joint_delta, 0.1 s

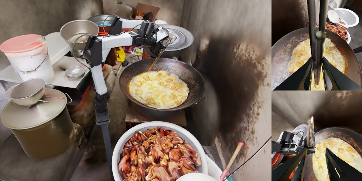R joints 22 86 80 -18 -6 29, 428 2 459, 80 44 -41, 23 -85 -47, 50. L joints 6 123 113 -68 51 71, 463 112 324, 21 -76 -62, -95 -31 5, 26. Camera 33 -1008 948, 17 76 -63, 98 -22 0

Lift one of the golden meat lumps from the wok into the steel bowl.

R503513524512503505501 L500497500502497499474
